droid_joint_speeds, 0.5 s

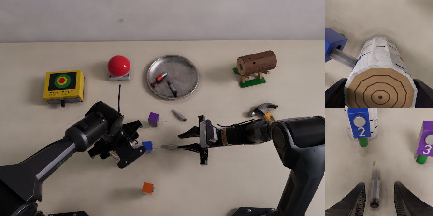R joints 1 120 -40 -86 -63 17, 265 -66 49, 4 90 -43, 100 -4 0, 31. L joints -37 95 -61 -1 62 111, 233 131 115, 1 0 -100, -55 83 0, 70. Camera 1 1 876, 43 0 -90, -2 -100 0

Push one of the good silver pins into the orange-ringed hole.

[-0.20, 0.10, 0.07, -0.03, -0.06, -0.20, 0.70, 0.00, 0.00, 0.00, 0.00, 0.00, 0.00, 0.50]
